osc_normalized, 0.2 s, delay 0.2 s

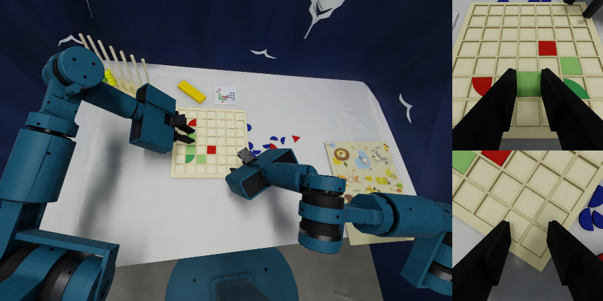R 417 3 22, 37 20 -91, 46 -89 -1, 35. L 516 135 37, -6 -68 -73, -100 9 0, 23. Camera 255 131 583, 35 -16 -92, -12 -99 12

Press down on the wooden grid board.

[0.006, -0.001, -0.006, 0.000, 0.000, 0.000, 0.05, 0.000, 0.000, 0.000, 0.000, 0.000, 0.000, 0.43]
